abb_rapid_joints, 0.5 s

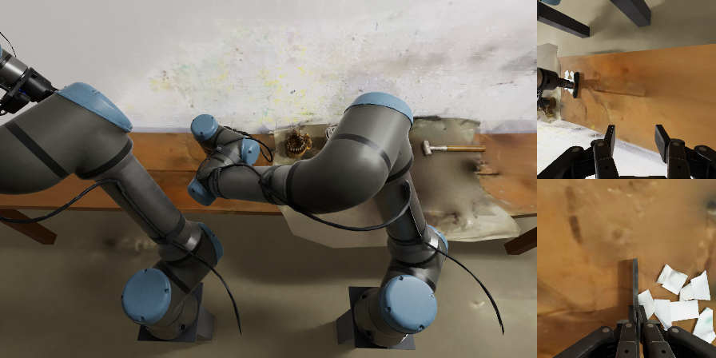R joints -29 -123 -95 -55 80 70, 462 163 18, 15 -15 -98, -17 -98 12, 6. L joints -38 -113 -69 -114 74 -126, 488 600 264, -7 -50 -86, -5 87 -50, 51. Camera -134 1 953, 52 3 -85, 3 -100 -1
T_ROB_R: MoveAbsJ [-28.8,-122.8,-94.7,-55.5,80.0,70.5], vmax, fine, tool0;
T_ROB_R: g_MoveTo 5.7;
T_ROB_L: MoveAbsJ [-37.6,-113.5,-68.8,-114.4,74.0,-126.2], vmax, fine, tool0;
T_ROB_L: g_MoveTo 50.6;

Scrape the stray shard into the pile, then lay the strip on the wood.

T_ROB_R: MoveAbsJ [-28.9,-122.9,-94.3,-55.6,79.9,70.5], vmax, fine, tool0;
T_ROB_R: g_MoveTo 5.6;
T_ROB_L: g_MoveTo 50.4;
